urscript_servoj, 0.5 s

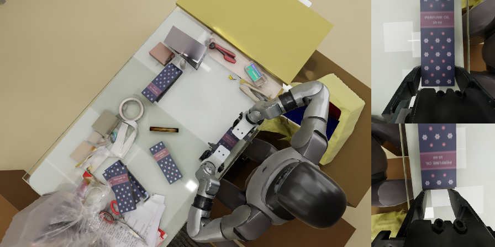R joints -34 -65 64 -28 24 40 26, 161 -114 17, 3 39 -92, 100 -7 0, 40. L joints -33 46 -59 -27 -6 52 -41, 167 30 15, -3 -46 -89, -100 6 0, 61. Camera 239 115 1131, 9 -10 -99, -78 -63 -1
servoj([-0.5907, -1.1398, 1.1237, -0.4821, 0.4164, 0.6954, 0.4561]) # right
rq_move(129) # right
servoj([-0.5743, 0.7972, -1.0333, -0.4653, -0.1129, 0.9116, -0.7123]) # left
rq_move(63) # left

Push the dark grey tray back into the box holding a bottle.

servoj([-0.5894, -1.1364, 1.1268, -0.4873, 0.4259, 0.6852, 0.4510]) # right
rq_move(130) # right
servoj([-0.5743, 0.7963, -1.0338, -0.4653, -0.1129, 0.9115, -0.7123]) # left
rq_move(74) # left
